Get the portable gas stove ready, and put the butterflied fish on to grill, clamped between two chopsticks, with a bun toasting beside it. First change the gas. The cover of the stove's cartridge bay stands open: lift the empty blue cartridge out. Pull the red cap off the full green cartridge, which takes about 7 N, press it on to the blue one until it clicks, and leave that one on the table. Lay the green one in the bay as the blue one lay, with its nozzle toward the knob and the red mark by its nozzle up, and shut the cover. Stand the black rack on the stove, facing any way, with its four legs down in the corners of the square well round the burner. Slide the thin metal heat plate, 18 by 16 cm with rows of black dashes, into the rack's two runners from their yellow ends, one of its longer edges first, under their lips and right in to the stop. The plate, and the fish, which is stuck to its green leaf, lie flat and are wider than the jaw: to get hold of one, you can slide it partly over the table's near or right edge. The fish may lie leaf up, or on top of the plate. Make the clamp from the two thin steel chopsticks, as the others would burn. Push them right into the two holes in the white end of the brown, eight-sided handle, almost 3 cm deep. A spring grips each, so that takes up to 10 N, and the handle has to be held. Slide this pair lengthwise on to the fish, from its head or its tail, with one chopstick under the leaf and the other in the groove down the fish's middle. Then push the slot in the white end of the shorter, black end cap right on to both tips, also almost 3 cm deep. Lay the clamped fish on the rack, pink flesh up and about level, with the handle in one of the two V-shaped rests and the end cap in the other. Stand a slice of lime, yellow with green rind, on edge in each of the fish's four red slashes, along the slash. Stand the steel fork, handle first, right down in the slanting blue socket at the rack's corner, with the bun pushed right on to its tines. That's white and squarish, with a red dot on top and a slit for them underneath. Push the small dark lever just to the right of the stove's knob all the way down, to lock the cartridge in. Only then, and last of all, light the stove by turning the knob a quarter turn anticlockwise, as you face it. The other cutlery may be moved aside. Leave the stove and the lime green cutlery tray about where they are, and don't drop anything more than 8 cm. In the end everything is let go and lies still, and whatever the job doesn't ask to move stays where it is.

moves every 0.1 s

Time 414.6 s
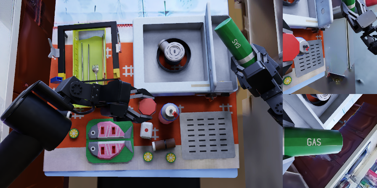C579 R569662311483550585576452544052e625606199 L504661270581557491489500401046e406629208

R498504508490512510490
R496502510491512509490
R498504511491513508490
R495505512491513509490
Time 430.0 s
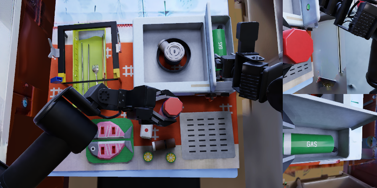C579 R563684315497584554600500505038e595630214 L520661270586550495493502400053e416635208

R502444484501501500460 L480443505501489499490
R500443482501501500471 L473444506501485499490
R487451485501501500483 L466453513501483500490
R476460488 L464459518502482500490
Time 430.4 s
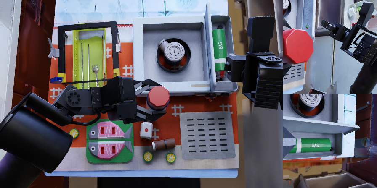C579 R558662306498585553600500505000e591632214 L506639275585550517519502402053e412634204

R465479494e495500507 L468474523502483500490
R465494500e503496507 L473485523501487499490
R466503499 L476491524500488499490
R477501500 L484493517501492499490
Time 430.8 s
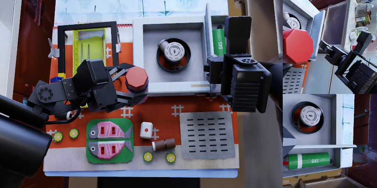C579 R546661306497584554600500505000e589633215 L497636284581550530533503406053e412634202

R492511502e504499499 L485495518501492499490
R505523503e511497493 L480498524501490500490
R509530500 L475500530500489500490
R506521499 L483500520500493500490
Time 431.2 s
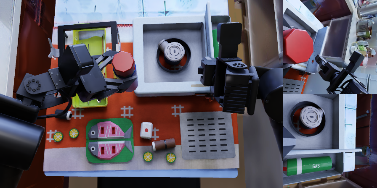C579 R545668306497584555600501505000e591633214 L490636292577550540545503411053e413635202

R513509500 L484499521501492500490
R520503502 L480499526501490500490
R526502502 L475499531501488500490
R520501502 L483498521501492500490
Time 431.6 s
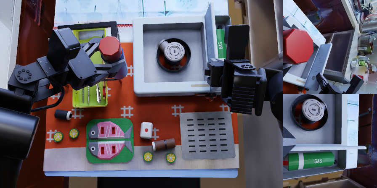C579 R550670306496584554600501505000e594631212 L482637302571550550557503418053e415635204

R518501502 L484498520501493499490
R519503502 L480499526501490499490
R523504502 L475499531500488500490
R517503502 L484498521500493500490
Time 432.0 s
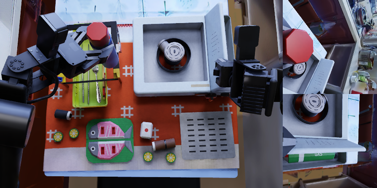C579 R556671306496584554600501505000e598630210 L474638311564550559567503426053e418636206

R517504502 L484497522501493500490
R519506502 L480498526501490500490
R523508502 L475498530501488500490
R517505502 L484497521501493500490
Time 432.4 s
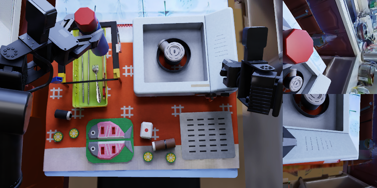C579 R561674307496584554600501505000e601628209 L467638321555550567576503435053e420636210

R510502501 L484498521501493500490
R505500502 L479498526501490500490
R504500502 L476498530501488499490
R504500502 L484497521501492499490
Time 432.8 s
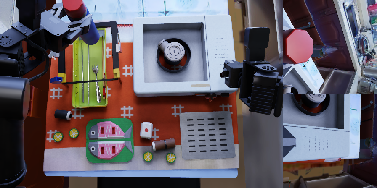C579 R562674307497584554600501505000e602628209 L459639330546550573584503445053e423636215

R505500502 L484497521501493500490
R504500502 L479497526501491500490e501495515
R503500501 L476497531501489500490
R503500501 L483496521501492500490
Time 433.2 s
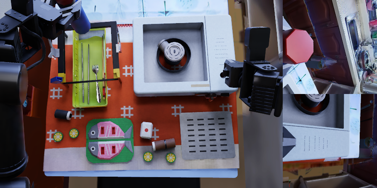C579 R563674307497584554600501505000e602628209 L451639339536550579590504456053e425634220

R503500501 L484496521501492499490
R503500501 L480498526501490500490
R503500501 L476497531501489500490e502492519
R502500501 L485495521501493499490e497492514
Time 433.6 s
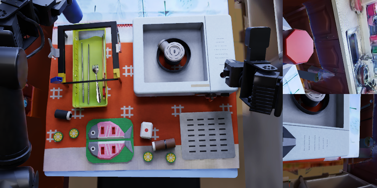C579 R563674307497584554600500504000e602628209 L444640349526550583595503469053e427633226

L482496521501493500490
L478498526501491500490
L476497530501489500490
L485495521501492500490
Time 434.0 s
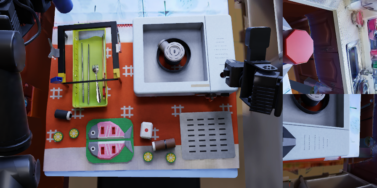C579 R563674307497584554600500504000e602628209 L435641358515550585598504481053e429630231

L489506517501494499490e498494509
L487518518501494500490e496495506
L483526517500494501490
L492528511500497500490
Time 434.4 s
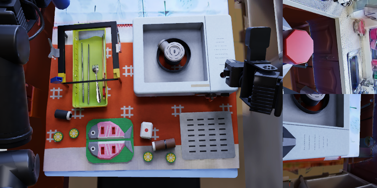C579 R563674307498584554600500504000e602628209 L430649364508549587599504489053e429628234

L498532505
L500536501
L500526500e492500496
L501526500e490499498
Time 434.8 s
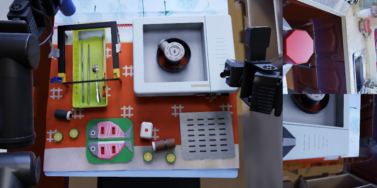C579 R563674307498584554600500504000e602628209 L431661365508549587599503489053e429629233

L497525501
L498528500
L499521500
L501516501
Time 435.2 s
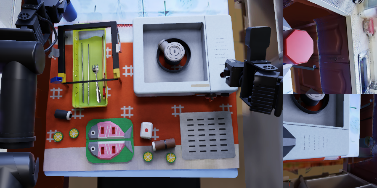C579 R563674307498584554600500504000e602628209 L430671365507549587599504490053e428629233

L501512502
L501510502e494497502
L501507501e492496502
L497504501
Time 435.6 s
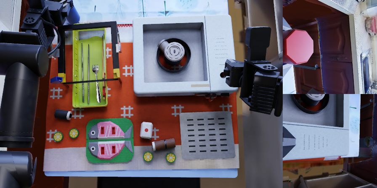C579 R563674307498584554600500504000e602628209 L431676365508550587599503489053e428628234

L498503502
L499503502
L500503502
L501503502
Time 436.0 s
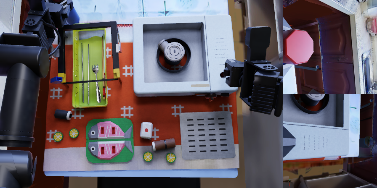C579 R563674307498584554600500504000e602628209 L430678365507549587599504489053e427627234

L501502501
Le494497501
Le494497501
hold
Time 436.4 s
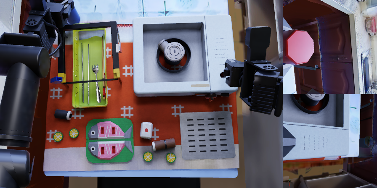C579 R563674307498584554600500504000e602628209 L431678365508549587599503489053e427627235

hold
hold
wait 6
L500501500500500500523
L500501500500500500523
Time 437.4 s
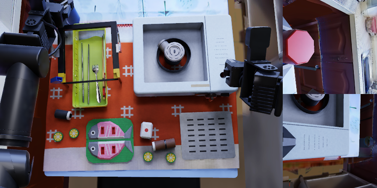C579 R563674307498584554600500504000e602628209 L430679365508549587599503489062e426627235

L500500500500500500520
L502496502501500500506
L502496502
L502496502
L503496502
L503496502
L503496502
L503496502
L503496502
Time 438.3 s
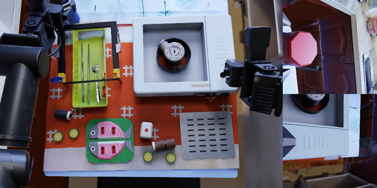C579 R563674307498584554600500504000e602628209 L430679365507550587599504490074e426627235

L502496502
L501497501
L501498501
hold
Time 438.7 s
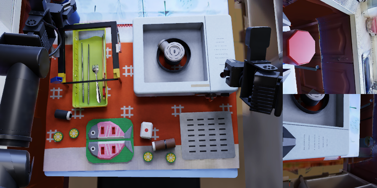C579 R563674307498584554600500504000e601628209 L430679365507549587599504489074e426627234

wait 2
R487499503501500500526 L499490488
R474498506503500500526 L498482476
R464499507503499501520 L495480469
R474499504502499501505 L496488477
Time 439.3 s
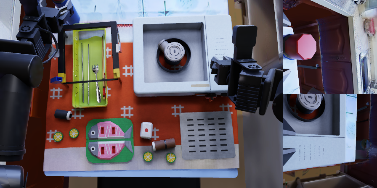C579 R555673309498582557600500504024e596631211 L430672357507549587599504490074e422631225

R474498504502499501500 L497492475500501500485
R471498506502499500500 L498493468499502500485
R463498507502498501500 L496494462499502500489
R475499505 L496497474
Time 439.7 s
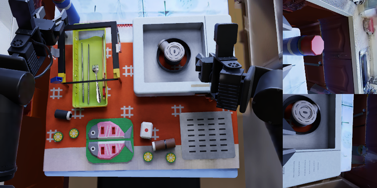C579 R544673312497580559600500505025e590633214 L429669346509549587599503487060e417633214

R475499504502499501500 L497503473499502500500
R472499506503500500500 L499505467499503500500
R464498506503499500500 L497508461498504500500
R474499504 L498507472498503500500
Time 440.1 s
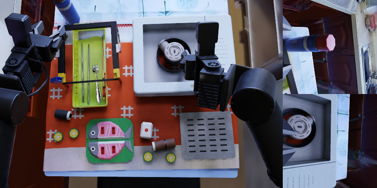C579 R533672314497578562600500505025e583635217 L429670334513550586599503483060e412634203

R475499504502498501500 L498506473499503500500
R472499506 L500506467499504499500
R464498506502499501500 L498509461498504500500
R474498505 L498507472498503500500
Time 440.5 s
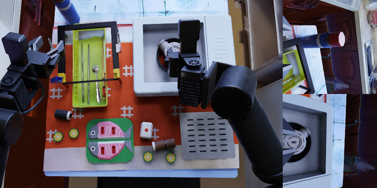C579 R523672317496576564600500506025e577635220 L428672322517551584598502479060e409633192

R475499503502499500500 L499507472498503500500
R472499506503499500500e490497512 L499506467499504500500
R463498506503498501500e488496515 L498509461498504500500
R476498504 L498508472498503500500
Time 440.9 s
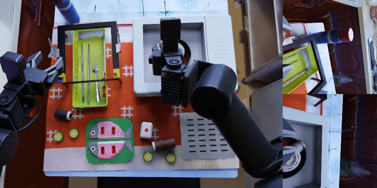C579 R512671319495574567600500507025e572635224 L428674310521552583597502474060e405630181

R476498504502499500500 L499506472498503500500
R472499506 L500505467499503500500
R463499505502498501500e484494516 L499508461498504500500
R475498504e494493515 L499508472498503500500
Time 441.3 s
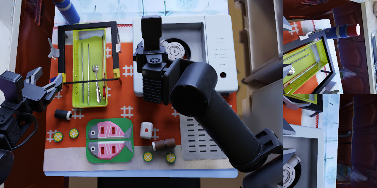C579 R501671321494572569600501507025e566634227 L428676299525553581595501470060e403625171

R477498505502499499500 L498507472498503500500
R473499507503500499500 L499506467499504500500
R465498505503499500500 L498508462498504500500
R475499503e492492514 L499507471498503500500
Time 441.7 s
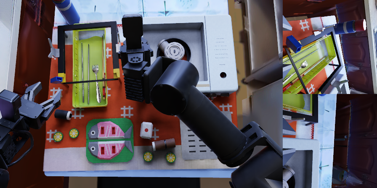C579 R491670323494570571600500507025e560632231 L427678287529554579594501465060e402620163

R479498503501499501500e496490515 L499505477
R484498506502499499500 L499504479499502500500
R483499503502499500500 L500505480
R485499502 L500504484499502500500
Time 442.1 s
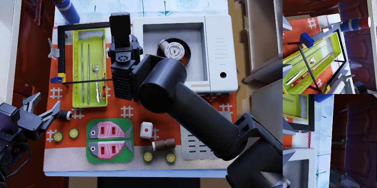C579 R484670325494568573600500508025e557628236 L427680279531555577593500463060e402616157

R488500501e499492511 L501502487
R490500501501499500500e501491513 L499501490
R494499503 L500501491499501500500
R495501501 L500501492
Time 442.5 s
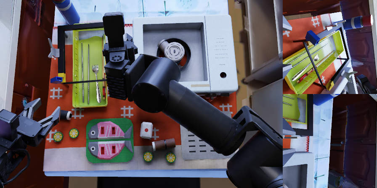C579 R481669326494567574600500508025e556626239 L427681275531556577593500462060e402615154

R494500500 L500501493500502500500
R493500500e500493509 L500500494
R493500501e501492510 L499502493
R498499502 L500501496
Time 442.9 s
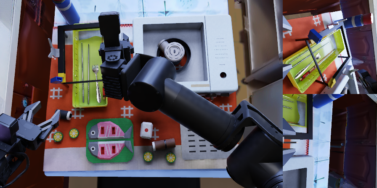C579 R479669326493567574600501509025e555624241 L427681273532556576592500461060e402613153

L500501498
hold
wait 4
R500510500
R500520500
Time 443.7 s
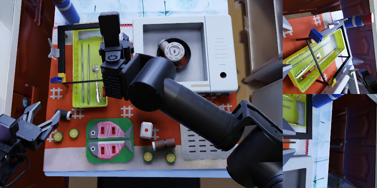C579 R479671327493567574600501509025e555624241 L427681273533556576592500461060e402613153

R500517499
R499515498
R498514499e499497503
R499517498e500497504
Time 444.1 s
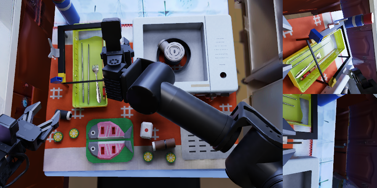C579 R479678326493567574600501509025e554625241 L427681273533556576592500461060e402613153

R501509500
R501507501
R500508501
R500508500
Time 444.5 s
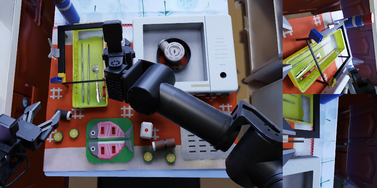C579 R479681327493567574600500509025e554624242 L427681273533556576592500461060e402613153

R499507499
R499508498500500499500e499497504
R499508498e499496505
R499505501
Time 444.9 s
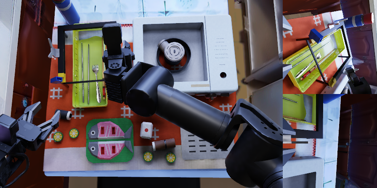C579 R479683326494567574600499509025e553623242 L427681273533556576592500461060e402613153

R500503501501500500475
R498501500500500500475
R498501499500499500485
R498501499500499500495
